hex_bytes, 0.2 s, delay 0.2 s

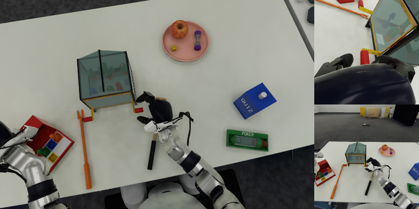R -66 689 200, -84 52 16, -9 -42 90, 48, tips -21 55 132, -23 111 126, -47 35 52. L -458 586 114, -40 82 40, -52 -57 64, 48, tips 22 56 133, 20 109 132, 49 36 55. Camera 755, 0 95 30, 100 0 0

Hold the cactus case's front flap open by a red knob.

8008008008008008008B08008008008008008008008008007C87C57288117AD93F8B4800800800800800800800800800
